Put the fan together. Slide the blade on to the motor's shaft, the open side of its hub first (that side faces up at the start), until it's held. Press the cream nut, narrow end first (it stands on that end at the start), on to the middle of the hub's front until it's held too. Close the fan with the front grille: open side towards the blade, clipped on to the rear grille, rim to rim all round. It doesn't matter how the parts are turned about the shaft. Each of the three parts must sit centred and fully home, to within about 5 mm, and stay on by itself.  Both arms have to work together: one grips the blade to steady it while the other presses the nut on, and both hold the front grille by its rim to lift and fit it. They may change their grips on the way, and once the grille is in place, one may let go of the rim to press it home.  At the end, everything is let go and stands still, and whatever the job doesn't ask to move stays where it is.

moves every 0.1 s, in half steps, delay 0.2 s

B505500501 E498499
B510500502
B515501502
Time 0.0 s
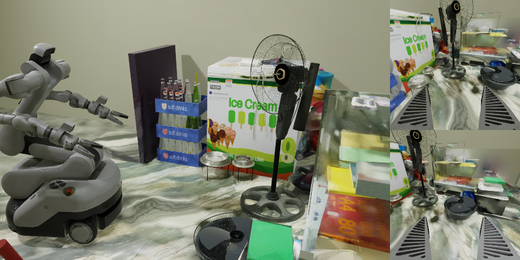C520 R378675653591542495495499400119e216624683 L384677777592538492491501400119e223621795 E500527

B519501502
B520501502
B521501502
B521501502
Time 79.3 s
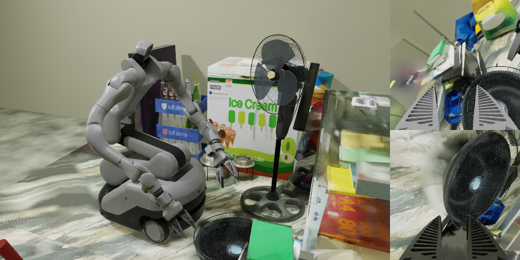C520 R492770606561576478579446529059e372657650 L536719639519545413437574524088e501657794 E519521

L493654630553536479500e520482508
L503630630549530481500e518484506
L512600616542524485500e513488505
L511570592530518489500e509490504
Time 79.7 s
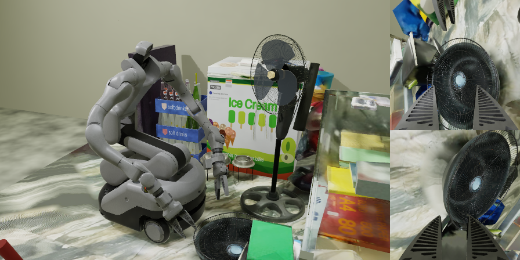C520 R492770606561576478579446529059e372657650 L532754665507574434462564567088e505654796 E519521

L508538556517510494500e507494503
L505512522507506496500e504496501
L503500503
hold
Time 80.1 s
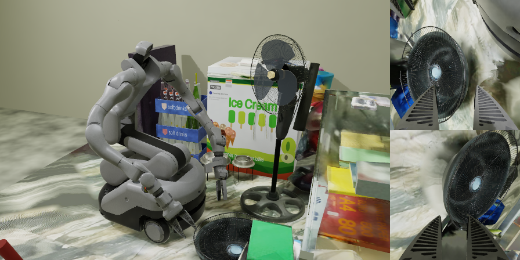C520 R492770606561576478579446529059e372657650 L534767681506585448473551582088e506653796 E519521

hold
hold
hold
hold
hold
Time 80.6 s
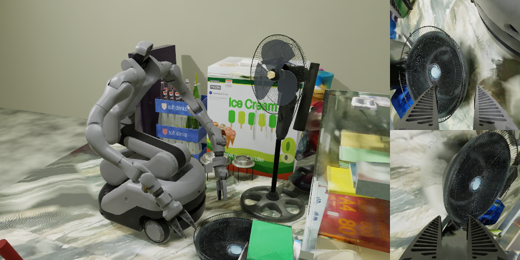C520 R492770606561576478579446529059e372657650 L534766681506585448474551582088e506653796 E519521

R508528498500500500495 L491528498500498500492
R514558497500500500495 L483556496500498500492
R518560496502500500492 L478560490498498500484
R525548495502500500492 L483556485498498502484
R527540494500500500492 L488548482498500502484
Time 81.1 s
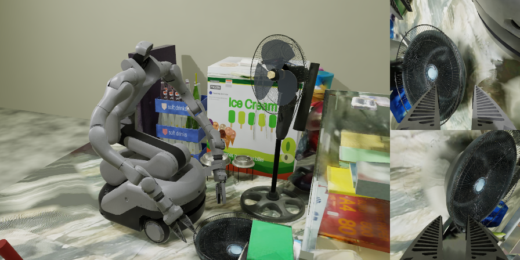C520 R492778605560577477579446529053e377660652 L533773681507586449474551582076e505654793 E519521

R527532494500500498492 L495536478500500500484
R522524497502500498495 L498524482500500500484
R518520498 L498518480498500500491
R518516498 L501514484
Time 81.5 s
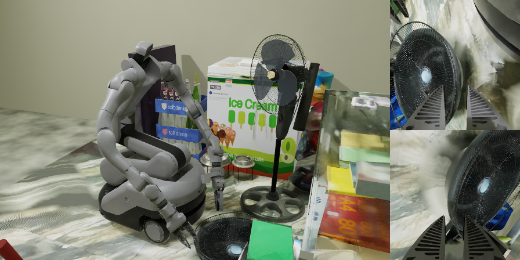C520 R497787604561576478579446529040e387664654 L530784679506586449473551582043e504656784 E519521

R516512499 L501512484
R513510501 L501508485
R511508502 L501506487
R509508502 L502506489
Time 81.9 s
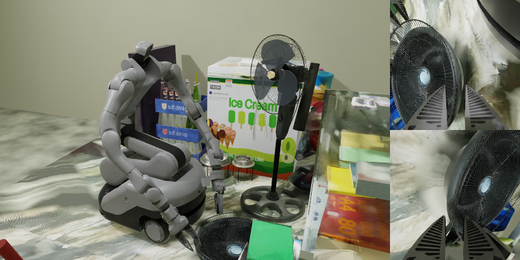C520 R499789603561576478579446529040e392665655 L531787677506586449473551582041e504656780 E519521

R509508502 L502506489
R509510502 L499506488
R509508502 L500504490
R505502503 L500500492
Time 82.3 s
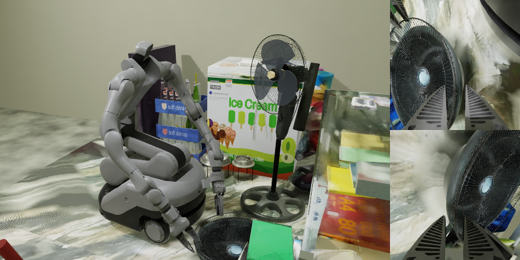C520 R500791603561576478579446529040e395666655 L531788676506586449473551582041e504655776 E519521

R503500503 L501498494
R501502504 L499498494
R501502504 L499498496
R501500506 L499498496
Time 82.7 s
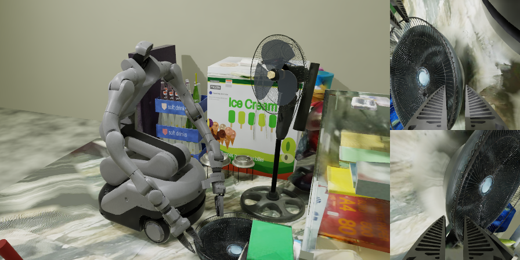C520 R501791602561576478579446529040e396666655 L531789675506586449473551582041e504655774 E519521

R499500506 L499498496
R499502504 L499498496
R497504503 L499498496
R497504503
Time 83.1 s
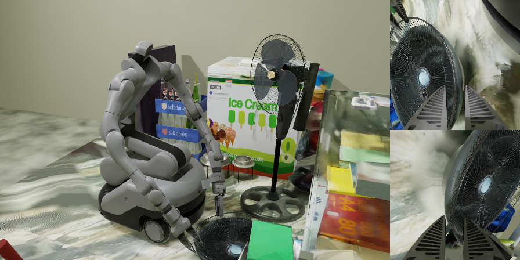C520 R502791603561576478579445529040e396666655 L531789675506586449473551582041e504655774 E519521

R499502504
R499502504
R499502504
R499502506
R499502504500500502460 L500500500500500500460
R499502504500500502460 L500500500500500500460
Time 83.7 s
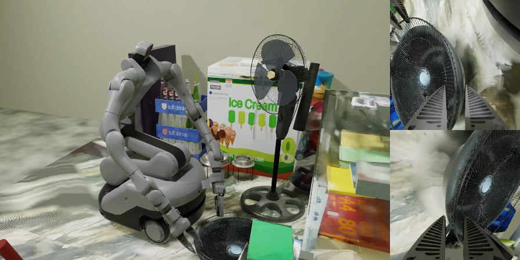C520 R501791602561576478579446529040e396666655 L531789675506585448473551582041e504655774 E519521

R499500504500498500481 L500500500500500500482
R501500506500498500489 L500500500500500500490
R501500506500500500489 L500500500500500500490
R501500506500500500489 L500500500500500500490
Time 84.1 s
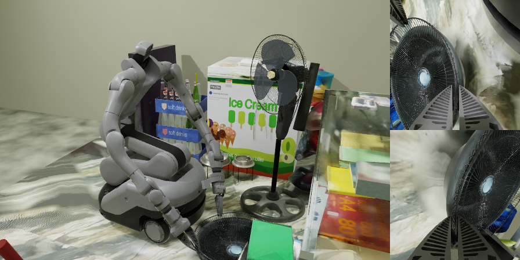C520 R501792602560577477579446529011e396666655 L531789674506585448473551582011e504655774 E519521

R501500506
R501500504
R501500504
R503500503
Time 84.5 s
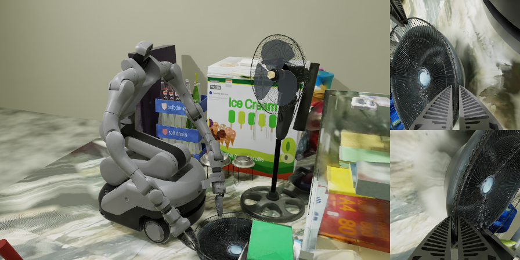C520 R501792602560577477580447529011e396666655 L531789674506585448473551582011e504655775 E519521

R503500503
R501500504
R501500504
R501498504
R503498503
R503500503
R503500503
R501500504
R503498503
R506462501503498497490 L503462497496500501490
R510424498507498496490 L507424492495498503490
R507406496509500496490 L505408493491498506490
R504408499509500496490 L501408496491500506490
R504408501509498496490 L501408496493500506490
